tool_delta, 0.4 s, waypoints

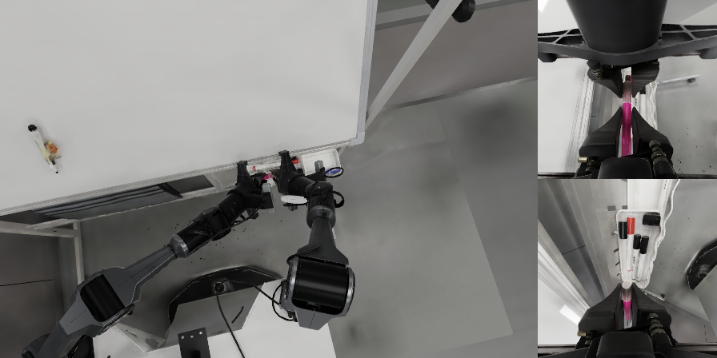R 10 898 212, -43 79 43, 16 54 -83, 14. L -32 895 200, 46 66 60, 17 60 -78, 13. Camera 831, -1 98 22, 100 1 0

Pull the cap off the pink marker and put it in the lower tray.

R529506479501510501486 L498504496499492498487
